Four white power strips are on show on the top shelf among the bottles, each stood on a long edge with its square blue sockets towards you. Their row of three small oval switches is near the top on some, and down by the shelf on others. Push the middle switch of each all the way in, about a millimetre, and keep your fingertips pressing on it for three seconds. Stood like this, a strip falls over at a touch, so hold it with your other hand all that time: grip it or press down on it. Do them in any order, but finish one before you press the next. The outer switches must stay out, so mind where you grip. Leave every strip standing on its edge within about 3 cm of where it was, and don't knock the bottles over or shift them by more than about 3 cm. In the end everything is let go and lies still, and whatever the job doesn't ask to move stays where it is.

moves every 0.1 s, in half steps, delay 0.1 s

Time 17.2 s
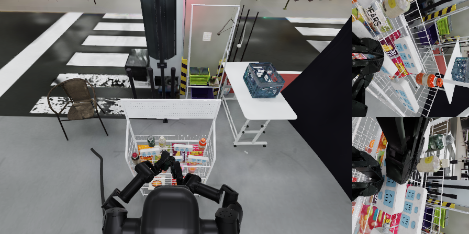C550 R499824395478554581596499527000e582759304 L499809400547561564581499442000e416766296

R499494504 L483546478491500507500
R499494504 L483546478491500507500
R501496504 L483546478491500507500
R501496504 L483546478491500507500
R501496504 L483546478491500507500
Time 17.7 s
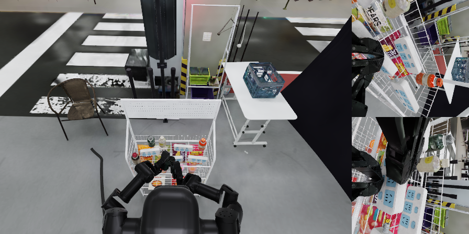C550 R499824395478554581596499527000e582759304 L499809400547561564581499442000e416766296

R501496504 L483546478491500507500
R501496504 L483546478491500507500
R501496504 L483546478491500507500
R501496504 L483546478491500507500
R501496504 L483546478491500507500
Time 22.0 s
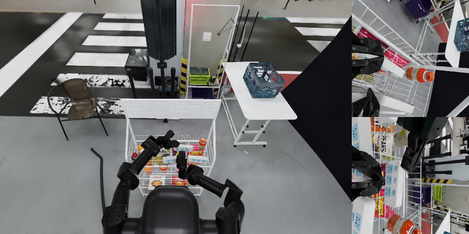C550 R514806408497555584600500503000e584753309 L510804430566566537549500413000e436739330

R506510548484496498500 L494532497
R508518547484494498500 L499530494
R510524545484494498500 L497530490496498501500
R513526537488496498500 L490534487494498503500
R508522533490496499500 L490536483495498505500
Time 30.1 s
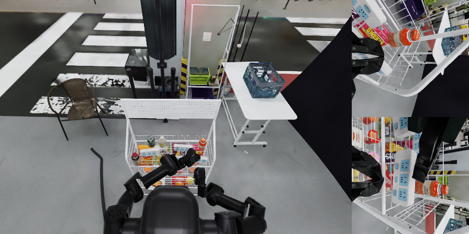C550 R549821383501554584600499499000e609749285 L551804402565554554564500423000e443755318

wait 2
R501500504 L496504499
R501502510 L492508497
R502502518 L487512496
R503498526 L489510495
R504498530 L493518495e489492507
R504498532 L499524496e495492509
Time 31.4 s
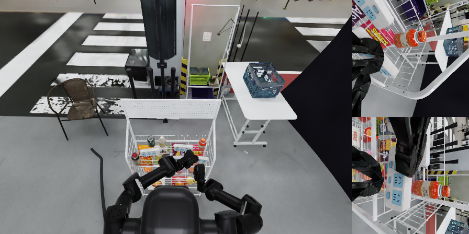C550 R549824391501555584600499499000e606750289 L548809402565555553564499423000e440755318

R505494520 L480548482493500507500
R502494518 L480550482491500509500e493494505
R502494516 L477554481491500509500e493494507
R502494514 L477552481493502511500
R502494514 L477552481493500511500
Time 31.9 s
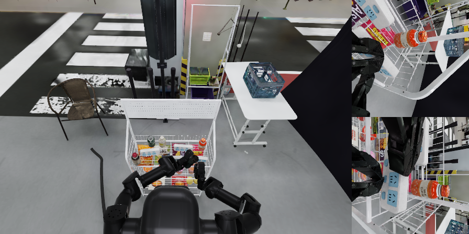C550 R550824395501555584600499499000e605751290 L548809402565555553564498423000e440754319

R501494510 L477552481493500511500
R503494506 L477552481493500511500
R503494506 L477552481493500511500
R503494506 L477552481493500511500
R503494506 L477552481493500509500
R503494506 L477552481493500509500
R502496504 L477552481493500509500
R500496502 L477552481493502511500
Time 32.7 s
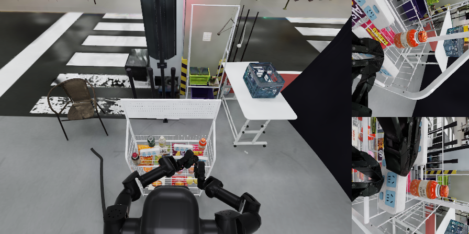C550 R550823396501555584600499499000e605751291 L548809402565555553564499423000e440754319

R500496502 L477552481493502511500
R502498502 L477552481491500511500
R502498502 L477552481491500509500
R500498502 L478552483493500509500
L478552483493500509500
L477552481493500509500
L477552481493500509500
L477552481493500509500
L477552481491500511500
L477552481491500511500
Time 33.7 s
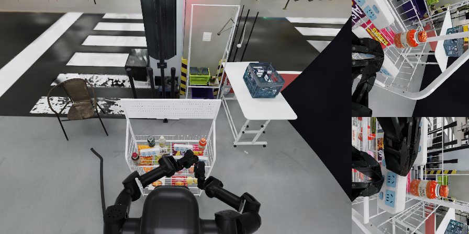C550 R550823396501555584600499499000e605751291 L548809402565555553564499423000e440754319

L477552481493500511500
L477552481493500509500
L477552481493500509500
L477552481493500509500
L477552481491500509500
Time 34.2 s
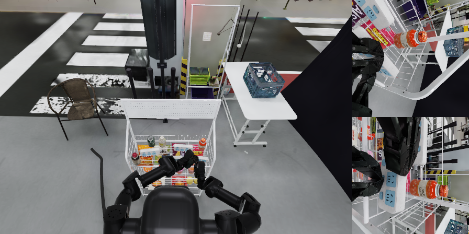C550 R550823396501555584600499499000e605751291 L548809402564555553564499423000e440753319

L477552481491502509500
L477552481493502509500
L477552481493500511500
L477552481493500511500
L479552480491500509500
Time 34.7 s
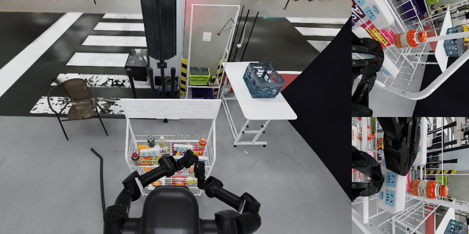C550 R550823396501554584600499499000e605751291 L548809402565555553564499423000e439753319

L479552478491500509500
L479552478491500509500
L479552478493500509500
L479552478493500509500
L479552478493500509500
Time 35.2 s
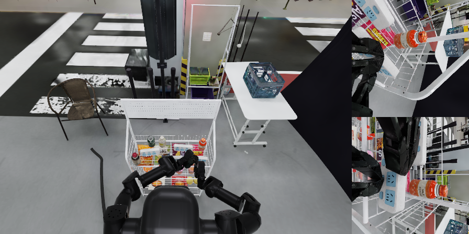C550 R550823396501554584600499499000e605751291 L548809402564555553564499423000e439753319

L479552480491502509500
L479552480491502509500
L479552478491500509500
L479552478493500511500
L479552478493500511500
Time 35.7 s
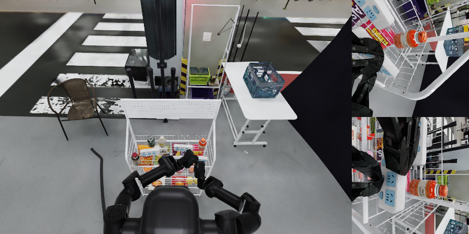C550 R550823396501554584600499499000e605751291 L548809402565555553564499423000e439753319

L479552478493500509500
L479552480493500509500
L479552480491500509500
L479552478491500509500
L479552480491500509500
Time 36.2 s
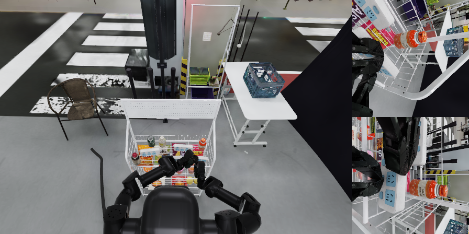C550 R550823396501554584600499499000e605751291 L548809402565555553564499423000e439753319

L479552480493500509500
R499500492 L484544482493502509500
R500500484 L488534485495502507500
R497490474500498502500 L495520491497502504500
R494484469502494502500 L501506496500502502500
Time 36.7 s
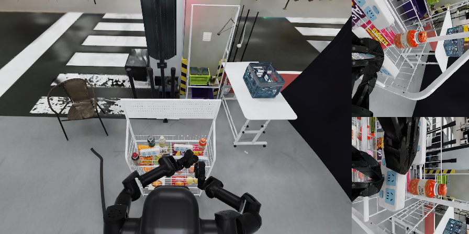C550 R551822395502554584600499499000e606750290 L548809402565555553564499423000e439753319

R494472469502492500500 L504492498
R492466467500490500500 L506480499502500500500
R492456467502490502500 L485464492504492498500
R491452465504488501500 L460456483503486496500e444506491
R491448465504488501531 L435458464501480496531e424516473
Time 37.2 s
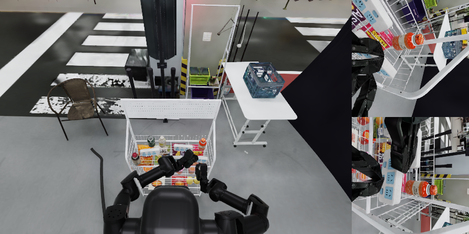C550 R551812389496551586600499505000e613744286 L545805401562554557567500426000e436754318

R491446465502486502531 L423456453503474496531
R490444467502486502540 L412456443503472494540
R492444469504486501536 L404456440505470495538
R491444473504488501540 L400456440505468495540
R494444472504488501540 L401458436503468494540
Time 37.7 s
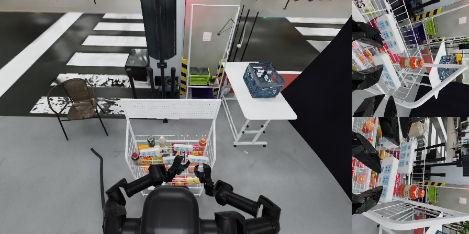C550 R550798381487548587599499516050e621733281 L521794391546550574585501447049e416759306

R491450475502488502532 L404464444503470496534
R493454479502490502519 L413466447504472498522
R492462481502492502508 L430474456504478498511e468510442
R496470484502494502500 L443480463502482498500e477510448
R495486491 L469490480500490498500
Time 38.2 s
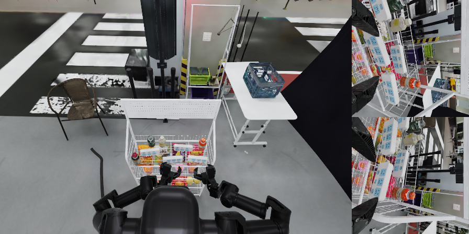C550 R550786377479545587597499523089e626723278 L498786378526546585596500471090e404762291

R495496495 L495496493
R495502495
R496502497
R496502497
R495502495
R496502497
R498504496
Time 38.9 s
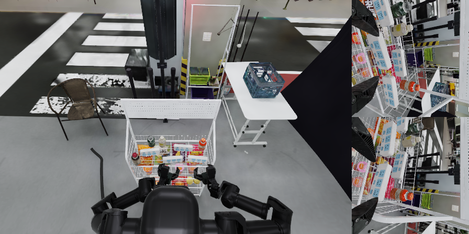C550 R549785376478544587597500524089e626722277 L495786377524546585596499473090e403763288

hold
hold
hold
hold
hold
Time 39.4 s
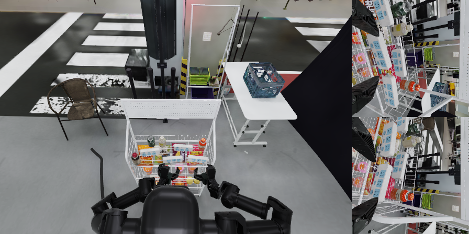C550 R549785376478545587597500524089e626722277 L495786377524546585596499473090e403763288

hold
hold
hold
hold
hold
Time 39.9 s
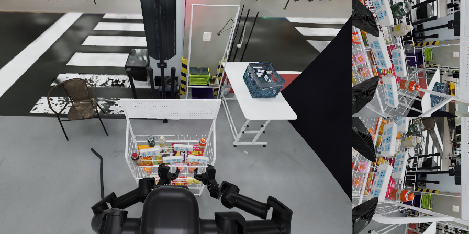C550 R549785376478545587597500524089e626722277 L495786377524546585596499473090e403763288

hold
hold
hold
hold
hold
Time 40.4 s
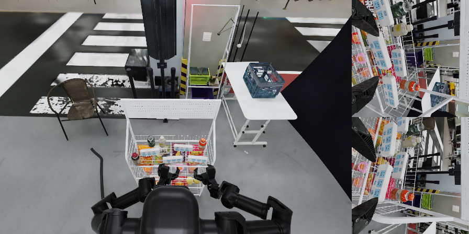C550 R549785376478545587597500524089e626722277 L495786377524546585596499473090e403763288

done
